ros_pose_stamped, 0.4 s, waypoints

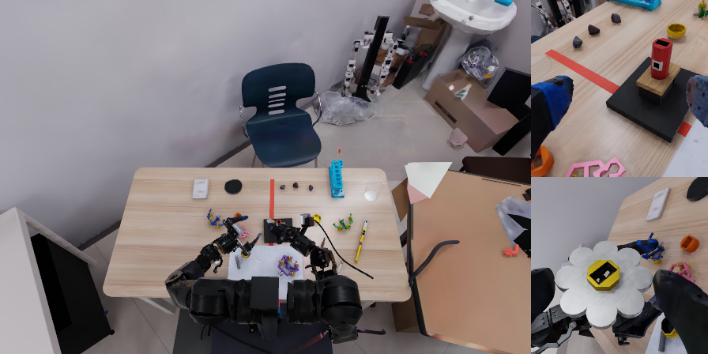R 294 1 233, 62 77 -16, 34 -45 -82, 63. L 336 82 126, 64 -75 -16, -77 -63 -11, 79. Camera -139 9 1249, 53 2 -85, 1 -100 -2
right_pose: {position: {x: 0.2940, y: 0.0008, z: 0.2329}, orientation: {x: -0.760, y: 0.037, z: -0.384, w: 0.523}}
right_gripper: {position: 0.0630}
left_pose: {position: {x: 0.3356, y: 0.0819, z: 0.1258}, orientation: {x: 0.672, y: -0.355, z: 0.604, w: 0.240}}
left_gripper: {position: 0.0795}

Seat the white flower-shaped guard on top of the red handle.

right_pose: {position: {x: 0.3307, y: -0.0097, z: 0.1840}, orientation: {x: -0.780, y: -0.143, z: -0.467, w: 0.391}}
right_gripper: {position: 0.0223}
left_pose: {position: {x: 0.3388, y: 0.0812, z: 0.1274}, orientation: {x: 0.672, y: -0.353, z: 0.607, w: 0.236}}
left_gripper: {position: 0.0799}
